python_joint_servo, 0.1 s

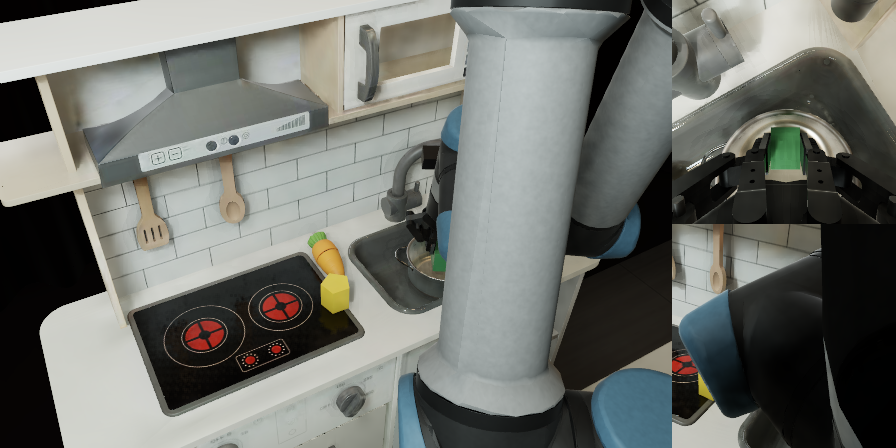R joints -215 -68 138 -181 -88 -5, 466 -156 -8, 30 -17 -94, -50 -87 0, 25. Camera -113 355 641, 68 -37 -63, -48 -88 0
arm.servo_j([-3.756, -1.181, 2.413, -3.151, -1.542, -0.085])
arm.gripper.move(0.025)

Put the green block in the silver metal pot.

arm.servo_j([-3.755, -1.176, 2.414, -3.153, -1.544, -0.084])
arm.gripper.move(0.000)
